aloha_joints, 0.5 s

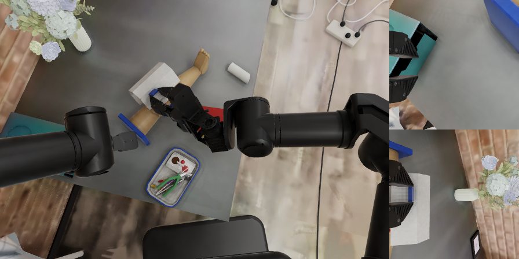R joints -85 -34 101 -111 -96 10 -38, 527 105 169, 64 57 -52, 66 -75 0, 26. L joints -136 32 -152 -124 78 66 -6, 389 347 82, 17 44 -88, -97 -9 -23, 29. Camera 190 35 901, 29 -3 -96, -11 -99 0
[-2.370, 0.563, -2.656, -2.160, 1.369, 1.145, -0.113, 0.27, -1.485, -0.585, 1.758, -1.936, -1.677, 0.183, -0.664, 0.24]

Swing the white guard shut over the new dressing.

[-2.370, 0.563, -2.656, -2.160, 1.369, 1.145, -0.113, 0.28, -1.422, -0.639, 1.804, -1.986, -1.590, 0.123, -0.667, 0.21]
